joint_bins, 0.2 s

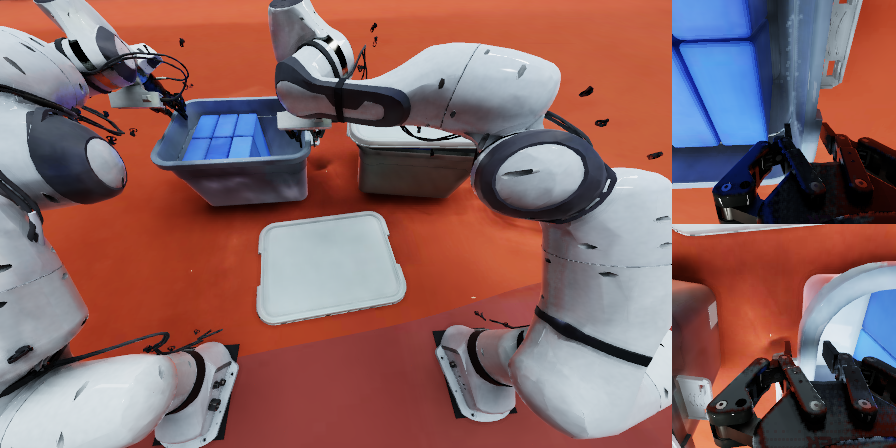R joints 13 51 45 -57 -41 102 47, 643 77 259, 16 1 -99, -4 100 0, 42. L joints 5 44 14 -63 -17 125 17, 817 565 257, 33 1 -94, -3 100 0, 40. Camera 67 22 694, 50 -5 -86, -6 -100 2

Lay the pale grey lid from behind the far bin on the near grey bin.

131 128 128 137 129 121 125 158 128 127 129 134 129 121 127 158
